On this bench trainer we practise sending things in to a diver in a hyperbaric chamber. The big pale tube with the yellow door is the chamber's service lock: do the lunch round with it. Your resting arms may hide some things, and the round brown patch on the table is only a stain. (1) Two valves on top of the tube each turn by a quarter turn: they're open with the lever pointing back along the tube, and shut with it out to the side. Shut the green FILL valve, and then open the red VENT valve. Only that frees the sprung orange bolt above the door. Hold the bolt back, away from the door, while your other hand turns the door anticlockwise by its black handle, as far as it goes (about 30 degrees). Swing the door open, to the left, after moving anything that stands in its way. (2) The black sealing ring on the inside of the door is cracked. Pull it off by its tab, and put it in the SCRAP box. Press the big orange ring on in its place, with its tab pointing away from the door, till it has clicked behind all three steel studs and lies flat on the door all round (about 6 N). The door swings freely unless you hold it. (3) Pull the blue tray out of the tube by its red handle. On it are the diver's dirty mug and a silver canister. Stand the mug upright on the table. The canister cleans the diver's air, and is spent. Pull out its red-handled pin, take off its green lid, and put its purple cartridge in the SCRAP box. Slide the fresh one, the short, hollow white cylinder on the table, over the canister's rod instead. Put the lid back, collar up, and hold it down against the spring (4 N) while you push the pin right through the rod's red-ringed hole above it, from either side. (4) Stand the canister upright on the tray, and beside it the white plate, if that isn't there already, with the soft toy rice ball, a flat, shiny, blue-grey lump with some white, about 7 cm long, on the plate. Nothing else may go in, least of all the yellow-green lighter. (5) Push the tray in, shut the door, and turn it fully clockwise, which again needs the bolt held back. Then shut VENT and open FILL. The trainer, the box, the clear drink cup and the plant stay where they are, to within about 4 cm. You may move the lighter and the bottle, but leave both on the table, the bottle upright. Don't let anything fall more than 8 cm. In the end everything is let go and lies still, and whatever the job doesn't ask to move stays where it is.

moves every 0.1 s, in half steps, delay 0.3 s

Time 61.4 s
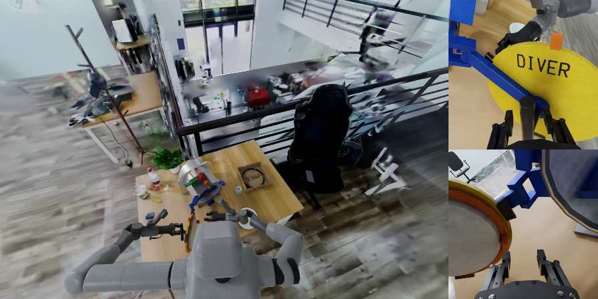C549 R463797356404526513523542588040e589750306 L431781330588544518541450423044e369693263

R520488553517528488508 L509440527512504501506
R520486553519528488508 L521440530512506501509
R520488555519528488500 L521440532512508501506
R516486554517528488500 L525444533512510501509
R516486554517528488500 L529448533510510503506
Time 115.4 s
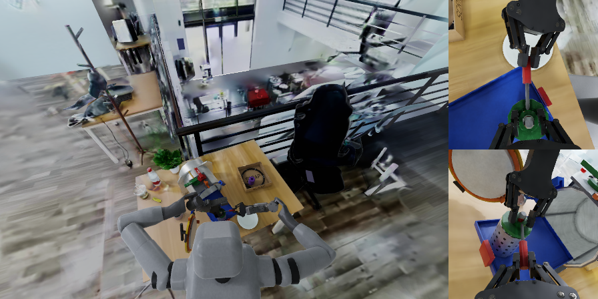C549 R508776356406534504487453587011e613735289 L495778354558581511519500402028e387706313

R466498494 L496504498
R466498494 L498504498
R478498496 L498504498
R492498497 L496504498
L496504498
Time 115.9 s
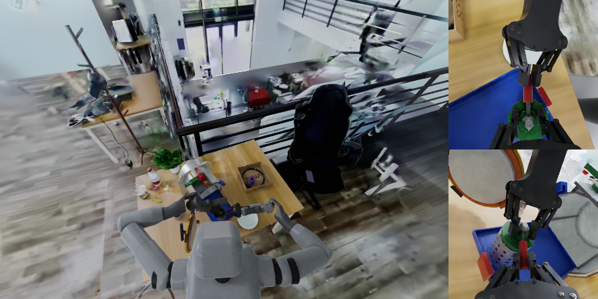C549 R501776355406534504487453588011e612737290 L495778354557581511519500402028e387706313

L498504498
L498504498
L496504498
L496504498
L498504498
L498504498
L496504498
L496504498
L498504498
L498504498
L496500498
L496496498
R500500500500502500519 L498498498500500500515
R500500502500502500519 L498498500500500500515
R502502502500502500515 L498498498500500500513
R506506503 L498500498
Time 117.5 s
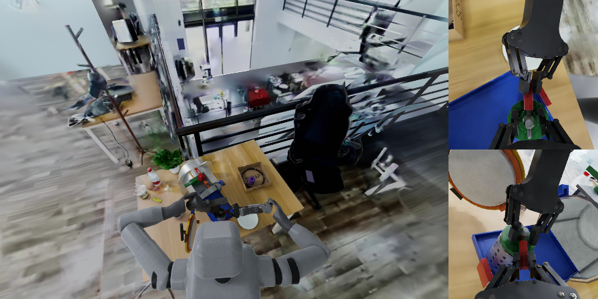C549 R499776354406533504487453588013e611738291 L495777353557581511519499402028e387706313

R506506503
R504506502
R504506502
R530496501 L482476496
R556488500 L466452494
R574500500507500495500 L451442503500494496500
R575514496511500491500 L441446508499488494500
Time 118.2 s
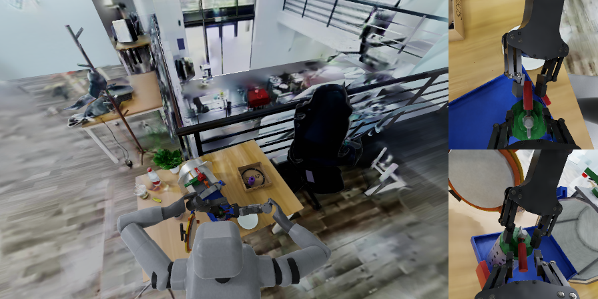C549 R500774354405532505488453588029e612737290 L494777353557581511519499402042e386705312

R569536496517502488500 L432458513497482492505
R561548497524502487500 L432468515495480491505
R555550492522500486495 L430476514493478491506
R557550494522500486495 L430478514493476491500
R557550494524500487494 L428484514495476491505
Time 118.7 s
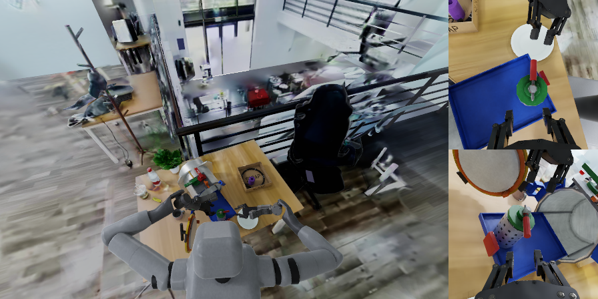C549 R515776353407536508485444581029e618729285 L480765354560579514528496404045e377701299

R559552492524502487500 L428488512495476493500
R557550492522502486495 L429494508492476495505
R555550490522500486500 L429496506492478495500
R557548492522500486500 L427500506494476495505
R559550492522500486500 L427506506494476497500
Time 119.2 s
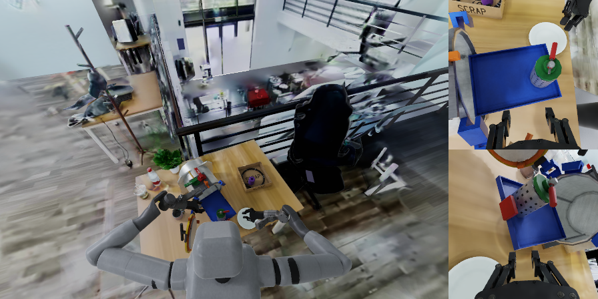C549 R528787352411543517478428566022e621724279 L462761357561576522547488413052e371701282

R557550492524500487500e505494476 L425512502492476499506
R555550490522502486500e503496476 L426516500490476499500
R557550490522502486500 L426518498492476499505
R560552488522500486500 L426520498492476499500
R559550490522500486500 L426526498492476501505
